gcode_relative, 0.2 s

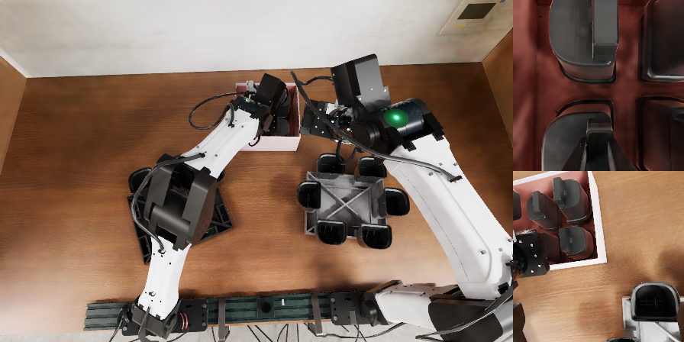R 384 -140 266, 53 8 -85, -16 -97 -18, 95. L 502 7 82, 49 -1 -87, -4 -100 -1, 11. Camera 66 22 794, 37 -1 -93, -4 -100 -1

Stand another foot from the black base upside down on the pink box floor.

T1 G91 G1 X0.0 Y0.0 Z0.0 A0.0 B0.0 C0.0 S95.1
T2 G91 G1 X1.6 Y-1.5 Z2.1 A-0.1 B-0.9 C0.0 S0.0
